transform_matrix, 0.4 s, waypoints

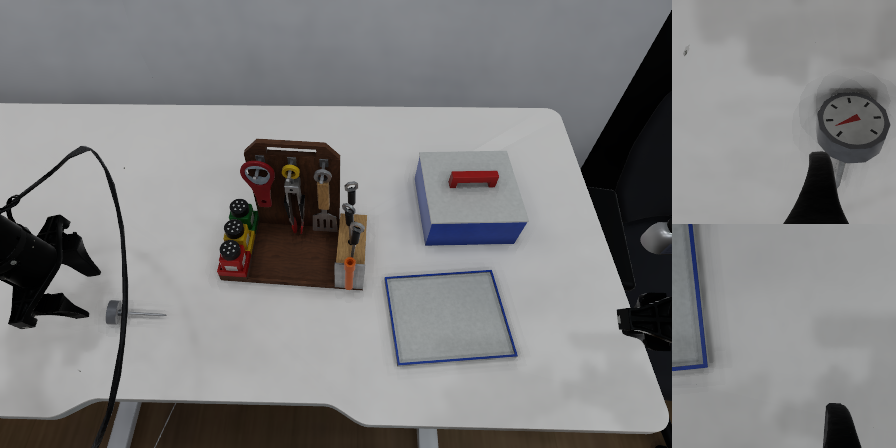R 206 -353 158, 33 0 -94, -1 -100 0, 36. L 269 339 75, 4 -26 -96, 100 5 2, 55. Camera 9 -10 634, 56 1 -83, 2 -100 0
right matrix: 0.942 -0.012 0.334 0.206 -0.012 -1.000 -0.003 -0.353 0.334 -0.002 -0.942 0.158; gripper: 0.036
left matrix: -0.046 0.998 0.038 0.269 0.964 0.054 -0.262 0.339 -0.263 0.025 -0.964 0.075; gripper: 0.055

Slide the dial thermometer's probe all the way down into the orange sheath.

right matrix: 0.943 -0.011 0.333 0.206 -0.011 -1.000 -0.002 -0.353 0.333 -0.002 -0.943 0.157; gripper: 0.037
left matrix: -0.050 0.998 0.022 0.263 0.959 0.054 -0.278 0.335 -0.279 0.007 -0.960 0.074; gripper: 0.056
